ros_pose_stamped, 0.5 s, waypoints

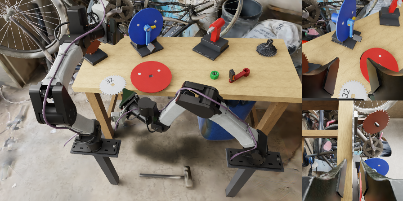R 241 235 547, 56 83 0, 1 0 100, 28. L 370 260 789, 84 -48 -26, -50 -87 0, 59. Camera -410 -17 1332, 61 12 -78, 12 -99 -6
right_pose: {position: {x: 0.2411, y: 0.2350, z: 0.5471}, orientation: {x: 0.208, y: 0.677, z: 0.676, w: 0.204}}
right_gripper: {position: 0.0282}
left_pose: {position: {x: 0.3699, y: 0.2603, z: 0.7895}, orientation: {x: 0.765, y: -0.206, z: 0.589, w: 0.158}}
left_gripper: {position: 0.0593}

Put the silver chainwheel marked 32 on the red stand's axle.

right_pose: {position: {x: 0.2449, y: 0.2636, z: 0.5380}, orientation: {x: 0.211, y: 0.685, z: 0.666, w: 0.207}}
right_gripper: {position: 0.0284}
left_pose: {position: {x: 0.3695, y: 0.2602, z: 0.7883}, orientation: {x: 0.768, y: -0.205, z: 0.586, w: 0.158}}
left_gripper: {position: 0.0600}
